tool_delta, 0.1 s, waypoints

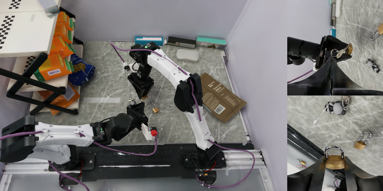R 27 819 502, -23 95 -22, 70 32 64, 37. L 31 741 396, 71 22 67, 1 95 -32, 1. Camera 943, 4 86 52, 100 -4 0

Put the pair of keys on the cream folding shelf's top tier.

R500500500499501499463 L448473466506494445499
